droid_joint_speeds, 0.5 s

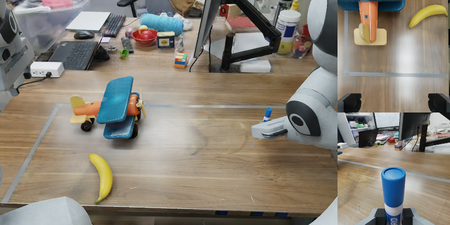R joints 1 23 -11 -135 125 135 -104, 549 -287 108, 73 43 -54, 45 -89 -9, 16. L joints 29 14 -6 -114 0 127 158, 551 479 254, -1 -4 -100, -100 0 1, 77. Camera -151 19 736, 77 2 -64, 2 -100 0

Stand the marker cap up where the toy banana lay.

[0.01, 0.11, 0.00, 0.06, 0.07, -0.05, -0.15, 1.00, 0.00, 0.00, 0.00, 0.00, 0.00, 0.00, 0.00, 0.00]
